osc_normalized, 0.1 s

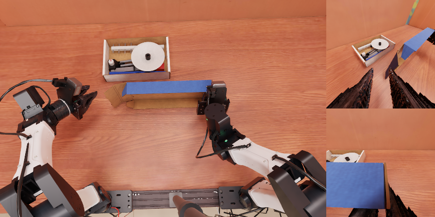R 361 -133 134, 95 1 -31, 1 -100 1, 8. L 349 272 176, 67 -63 -40, -66 -75 7, 33. Camera 38 30 885, 33 0 -95, -3 -100 -1

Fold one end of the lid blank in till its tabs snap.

[0.000, 0.000, 0.002, 0.000, 0.000, 0.000, 1.00, 0.054, -0.007, -0.083, 0.017, -0.050, 0.019, 0.27]
